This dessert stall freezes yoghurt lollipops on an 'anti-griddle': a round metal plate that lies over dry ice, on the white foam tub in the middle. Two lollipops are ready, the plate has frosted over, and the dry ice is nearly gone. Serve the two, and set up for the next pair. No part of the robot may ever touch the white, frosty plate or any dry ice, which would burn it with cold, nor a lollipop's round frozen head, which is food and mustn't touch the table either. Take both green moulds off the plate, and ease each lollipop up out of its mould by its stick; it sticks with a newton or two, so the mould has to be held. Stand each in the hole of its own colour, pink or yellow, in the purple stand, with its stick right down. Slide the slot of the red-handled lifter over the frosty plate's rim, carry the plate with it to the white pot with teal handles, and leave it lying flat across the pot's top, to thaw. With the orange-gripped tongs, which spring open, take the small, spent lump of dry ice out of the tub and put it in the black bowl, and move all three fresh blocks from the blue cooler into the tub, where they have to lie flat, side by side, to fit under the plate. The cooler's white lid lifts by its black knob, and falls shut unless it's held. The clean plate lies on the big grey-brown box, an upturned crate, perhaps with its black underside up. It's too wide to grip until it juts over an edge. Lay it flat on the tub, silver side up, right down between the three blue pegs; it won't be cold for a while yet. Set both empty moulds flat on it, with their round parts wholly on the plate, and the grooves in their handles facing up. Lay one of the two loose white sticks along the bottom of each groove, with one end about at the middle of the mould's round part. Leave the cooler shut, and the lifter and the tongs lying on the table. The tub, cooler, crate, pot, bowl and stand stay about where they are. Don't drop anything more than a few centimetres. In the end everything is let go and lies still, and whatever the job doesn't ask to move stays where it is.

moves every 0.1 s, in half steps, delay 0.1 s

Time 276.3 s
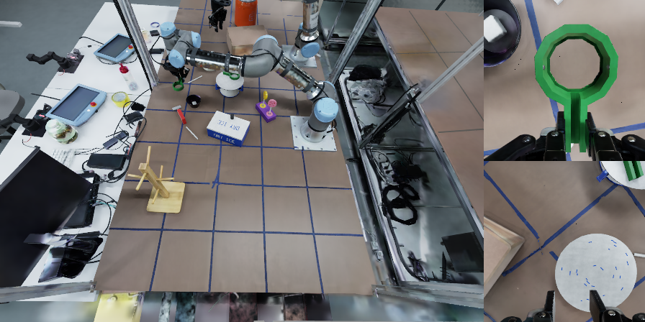C562 R469689586500600500436501423036 L414730516501600500402501520021

L556472512502446502490
L570470512500438502490
L582468511500432500490
L594468511500426500490
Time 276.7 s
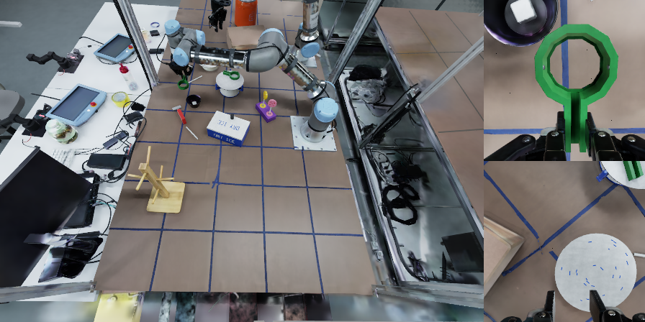C562 R469689586500600500436500423036 L420728517500600500400500499021

L604470509500420500490
L614472506500418500490
L622474504500414502490
L630478502500414502490
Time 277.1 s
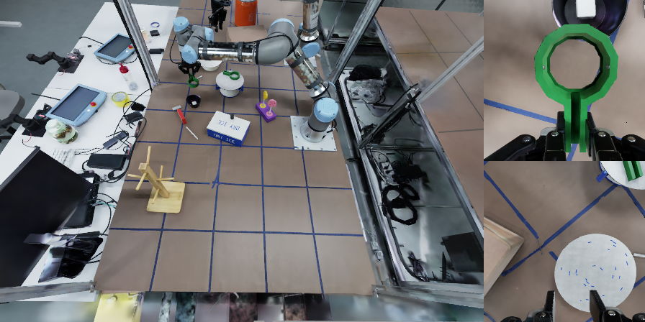C562 R469689586500600500436500423036 L432725518501600500405500468021

L636482500500414502490
L640486495500416500490
L640490493500418500490
L638494492500422500490
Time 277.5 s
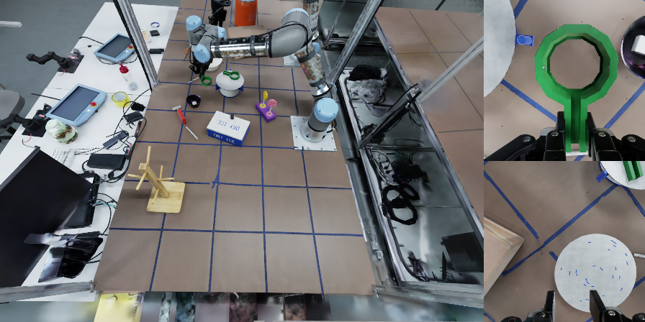C562 R469689586500600500436500423036 L448723518500600500423500436021

L632496490500428500490
L622500490500434500490
L612500488500442500490
L596502491502450500490
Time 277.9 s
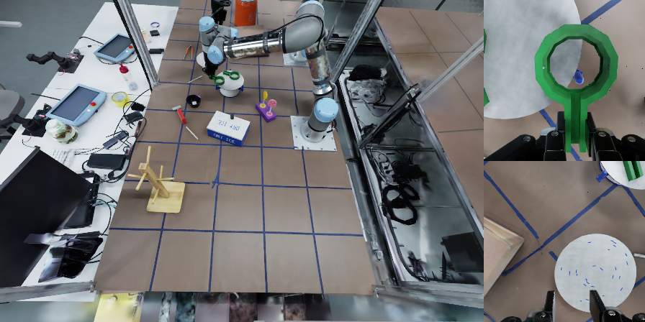C562 R469689586500600500436500423036 L463722517501600499446500416021

L578502491502460502490
L558502494502470502490
L536500497500482502490
L522498497500490500490
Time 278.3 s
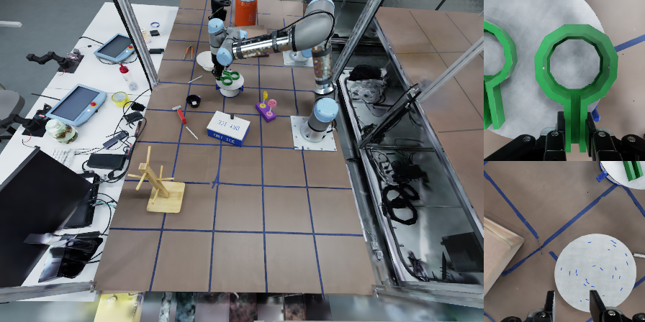C562 R469689586500600500436500423036 L473723516500600500462500408021

L510498500
L506496500
L502496500
hold
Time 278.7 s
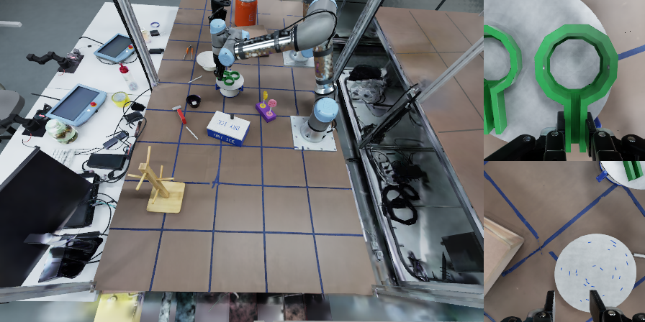C562 R469689586500600500436500423036 L475723515500600500465500406021

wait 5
L500506502
L502512504
L504516504
L506522504
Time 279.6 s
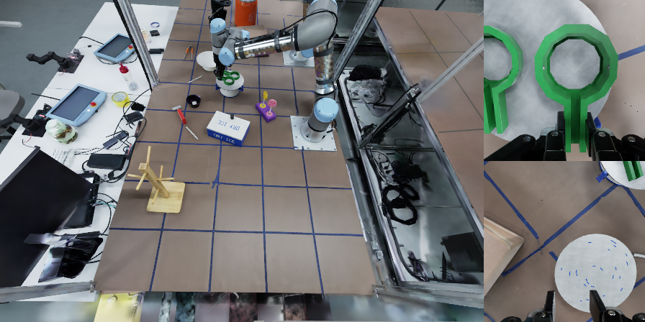C562 R469689586500600500436501423036 L475723516500600500465500406021

L506530504
L506536502
L504538502
L502536500
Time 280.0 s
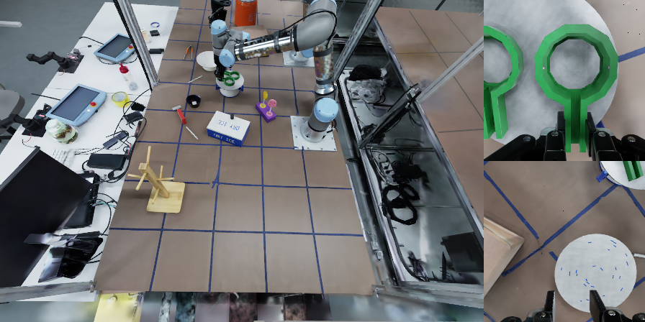C562 R469689586500600500436501423036 L476725516500600500465500406021

L502528500
L502520500
L502514500500500498515
L502510500500500498515
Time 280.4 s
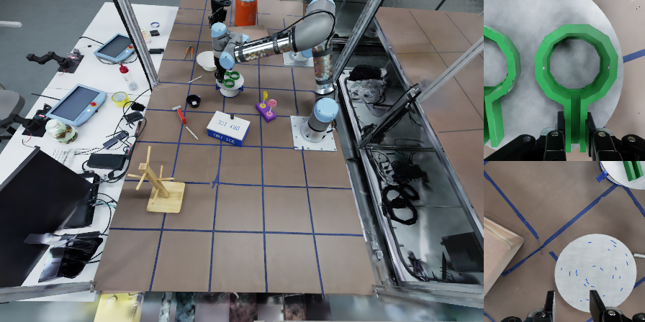C562 R469689586500600500436501423036 L476728516500600500465500406021

L502508500500500498515
L502506500500500498515
L502490498500500500515
L500476498
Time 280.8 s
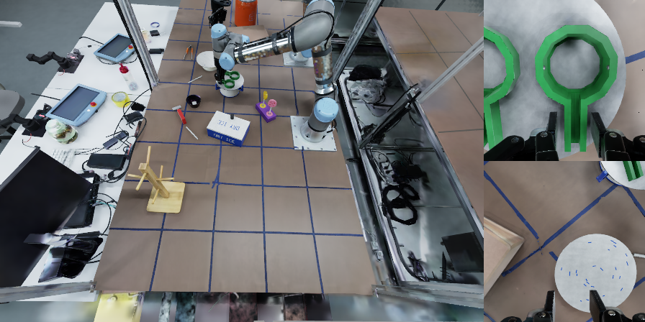C562 R469689586500600500436501423036 L476729516501600500465500406036

L500464498
L498450500
L498444500
L498442500
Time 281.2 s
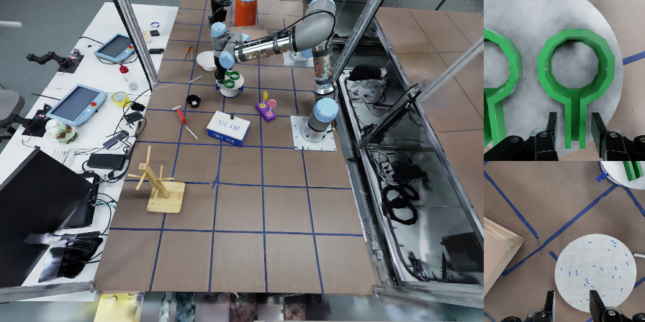C562 R469689586500600500436501423036 L477727516501600500465500406036

L498444500
L498456500
L498468500
L498478500
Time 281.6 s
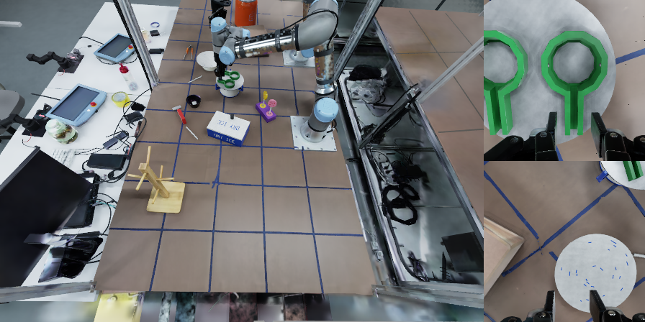C562 R469689586500600500436501423036 L477721516501600500465500406036

L498484500
L498490500
L498494500
hold
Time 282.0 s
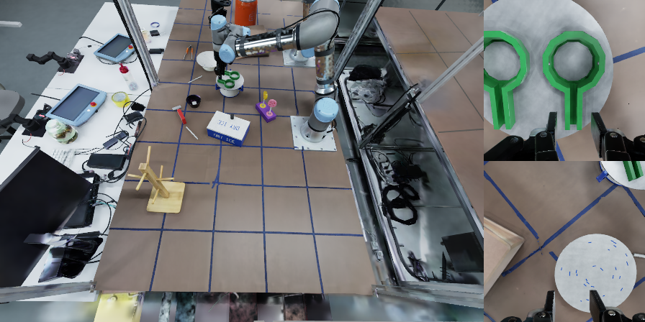C562 R469689586500600500436501423036 L476719516501600500465500406036

hold
hold
hold
hold
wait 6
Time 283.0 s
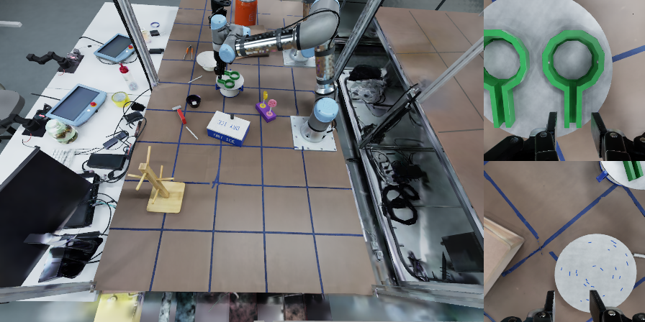C562 R469689586500600500436501423036 L476719516500600500465500406036

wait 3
L494500494
L475506477500504500500
L446512450500510500500
L411520415500518500500
L382530378500526500500
L359540342500532500500
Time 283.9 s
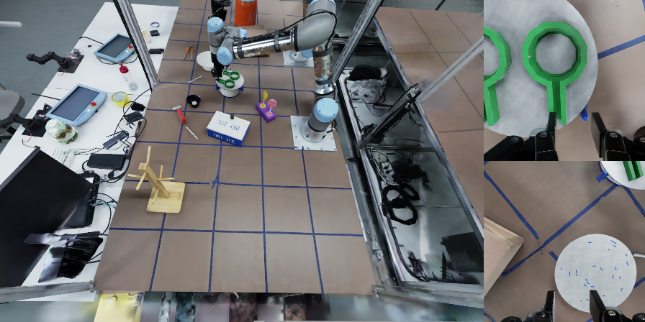C562 R469689586500600500436501423036 L471720511501600500461500408036

L344548309500538500500
L377540342500530500500
L374544322500532502500
L378548304500534502500
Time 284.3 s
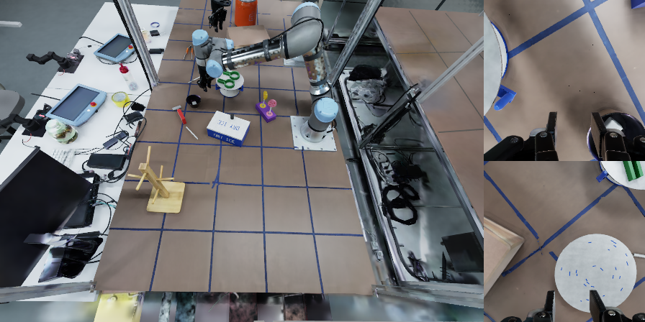C562 R469689586500600500436501423036 L454726492501600500449501414036

L375554278500536502500
L402544319500528502500
L410546311500530500500
L420546312500528500500
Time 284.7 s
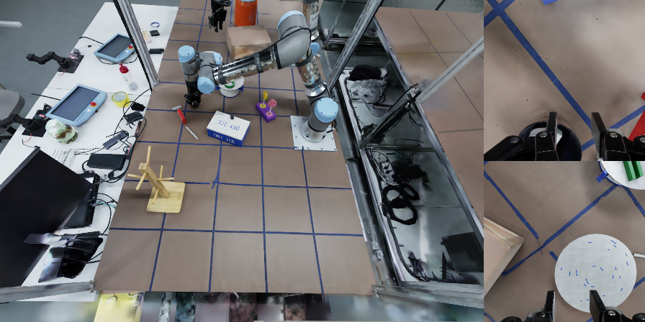C562 R469689586500600500436501423036 L441732469501600500438500422036

L428546312500528500500
L440542328500526500500
L456532363500520500500
L471522409500514502500
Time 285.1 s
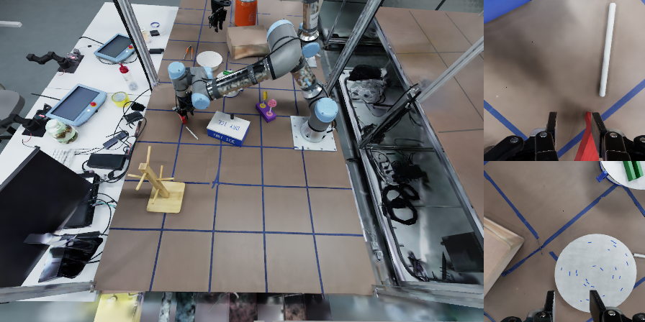C562 R469689586500600500436501423036 L432737447501600500430501429036

L482512445500508502500
L491506470
L493502484
L496500492
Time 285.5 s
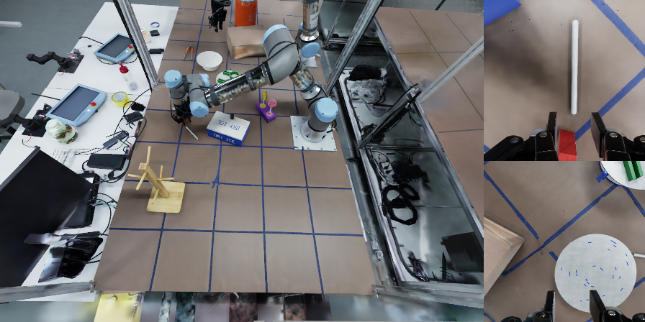C562 R469689586500600500436501423036 L429739439500600500426500432036

L498500496
hold
hold
hold
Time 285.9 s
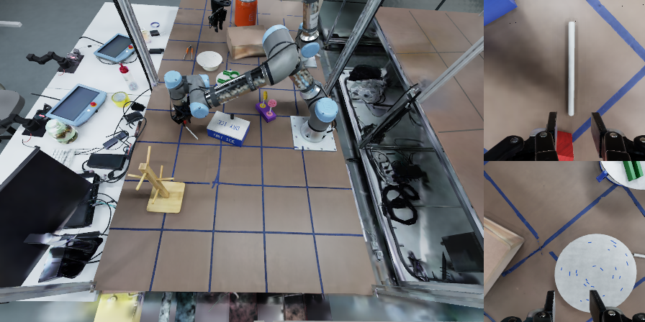C562 R469689586500600500436501423036 L429739438500600500426500432036

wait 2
L500510502500500500510
L500522502500500500510
L500534504500500500510
L502544504500500498510
L502550506
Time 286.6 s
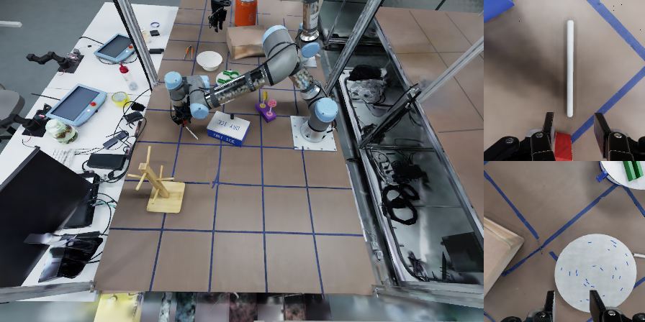C562 R469689586500600500436501423036 L429741438500600500426500432044

L502550506
L502548504
L502544502
L502538502
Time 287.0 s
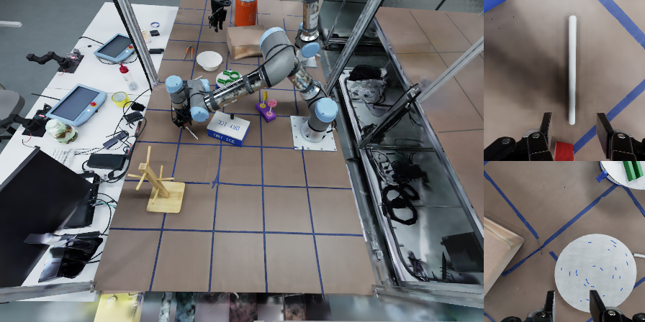C562 R469689586500600500436501423036 L429747439500600500426500433046

L502534502
L502526502
L502518502
L502510502500500500460
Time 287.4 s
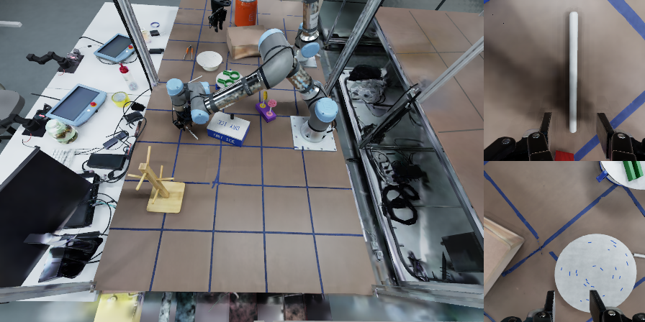C562 R469689586500600500436501423036 L429750439500600500426500433046

L502506500500500500460
L502504500500500500460
hold
L500500500500500500464
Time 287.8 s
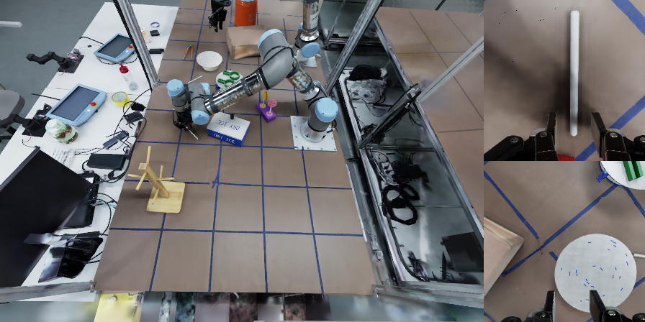C562 R469689586500600500436501423036 L429752439500600500426500433029

L500498500500500500479
L500486500500500500493
L500474500500500500493
L500462500500500500494
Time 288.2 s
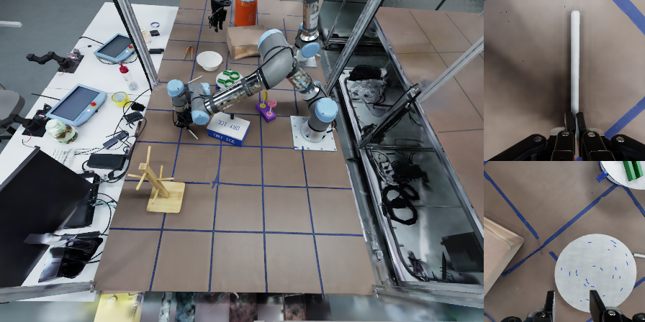C562 R469689586500600500436501423036 L429752439500600500426500433006

L498450500
L498446500
L498444500
L498444500
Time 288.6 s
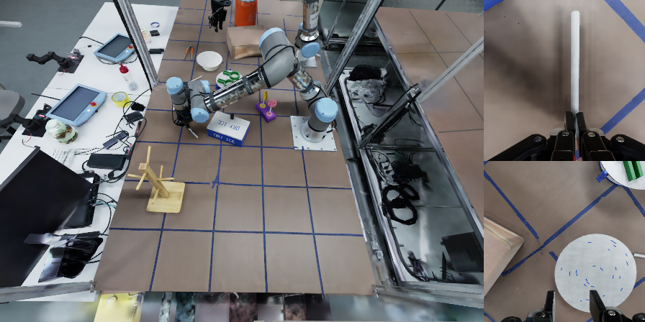C562 R469689586500600500436501423036 L429747439501600500426501433006

L498452500
L498450500
L498450500
L496448500
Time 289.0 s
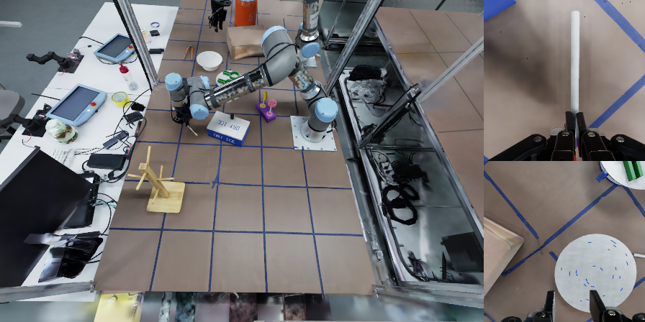C562 R469689586500600500436501423036 L429742439501600500426501433006

L496450500
L498462500
L498472500
L498482500
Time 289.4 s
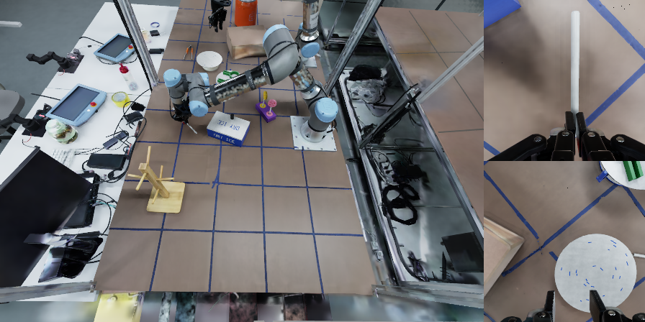C562 R469689586500600500436501423036 L429737439501600500426501433006

L498488498
L498490498
L498492498
L498492500
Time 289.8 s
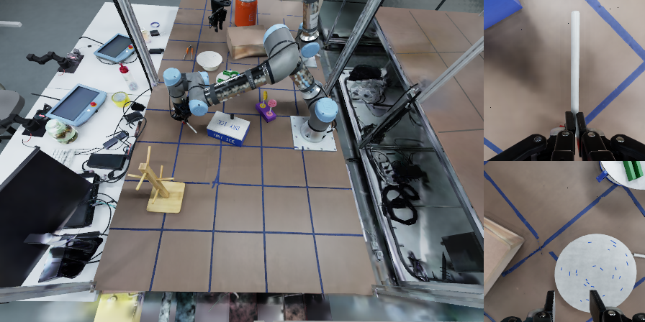C562 R469689586500600500436501423036 L429736439501600500426501433006

L498494500
hold
hold
hold
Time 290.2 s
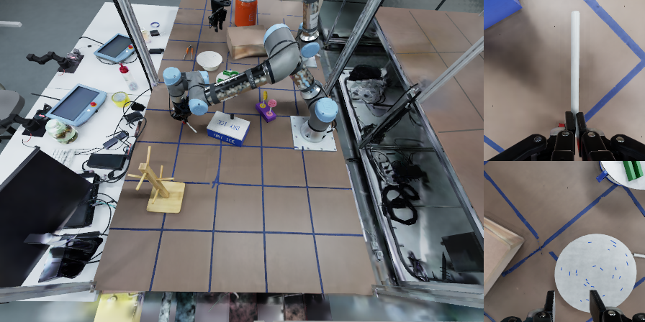C562 R469689586500600500436501423036 L429735439500600500426500433006

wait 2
L502500510
L507494536500496500494
L514486576500490500494
L528474623500482500494
L541464669500474500494
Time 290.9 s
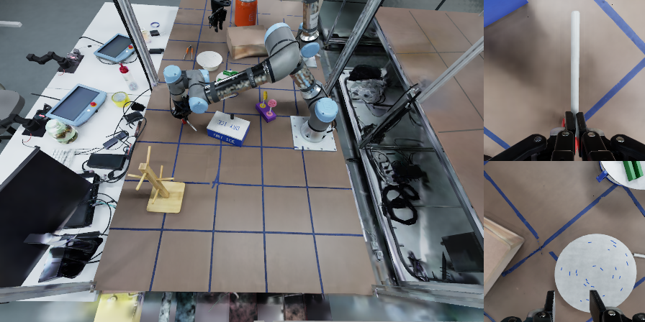C562 R469689586500600500436500423036 L429734443500600500427500431006

L559456706500468500494
L578448736500462500494
L566460688500470500494
L580456698500468500494
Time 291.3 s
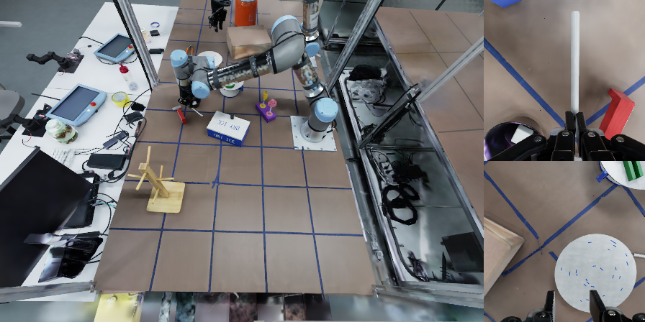C562 R469689586500600500436500423036 L435729465500600500436500423006

L595456703500466500494
L611452719500464500494
L592462673500470500494
L600462671500470500494
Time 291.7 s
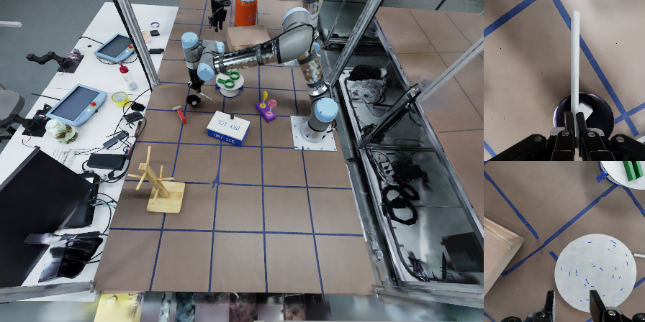C562 R469689586500600500436500423036 L445724490500600500447500415006

L603464659500472498494
L607466651500472498494
L600468635500474498494
L579476603500480500494
